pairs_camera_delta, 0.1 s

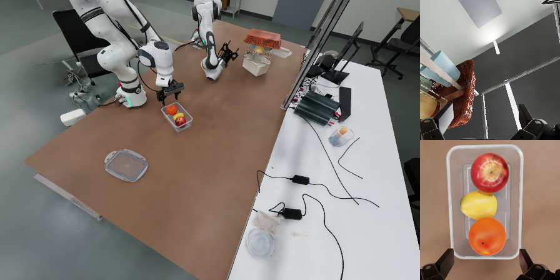R -255 -244 1070, -7 59 81, -78 47 -41, 88. L 205 -799 1398, 56 -83 1, -79 -54 -29, 88. Camera 868, 7 -59 -81

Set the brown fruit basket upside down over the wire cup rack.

R: grip=+1 | L: position x=+0 y=+2 z=-1 rotation rx=-1.4 ry=-0.4 rz=-0.6 grip=+1
